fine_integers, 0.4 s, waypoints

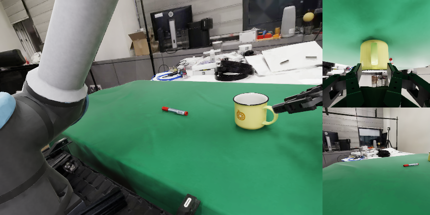R 484 -372 94, 32 79 -52, -93 37 0, 48. Camera -12 -392 314, 70 60 -39, 59 -79 -17
48410,-37193,9389,-12305,18243,6913,4781

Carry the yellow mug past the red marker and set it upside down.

49163,-35361,5914,-11189,16614,7818,4774
